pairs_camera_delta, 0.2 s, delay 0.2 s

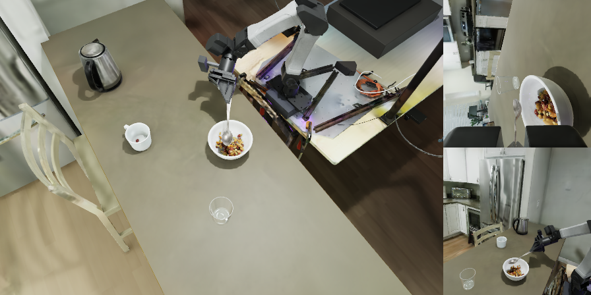R 25 -169 1184, -29 95 -13, 8 16 98, 1. Camera 1094, 0 -51 -86

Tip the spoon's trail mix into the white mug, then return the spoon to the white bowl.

position x=+2 y=+0 z=+2 rotation rx=-0.6 ry=+0.9 rz=+0.1 grip=-1
